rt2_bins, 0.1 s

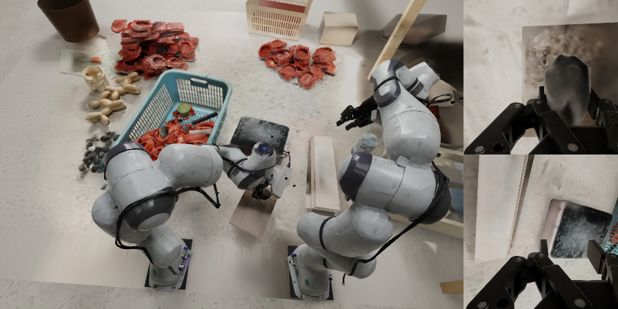R 485 -416 352, 2 47 -88, -1 88 47, 50. L 254 -84 140, -1 -6 -100, -91 41 -1, 47. Camera -199 13 1167, 53 4 -85, 6 -100 -1

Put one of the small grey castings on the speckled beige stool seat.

0 128 128 128 128 128 128 110 128 128 129 128 129 128 84
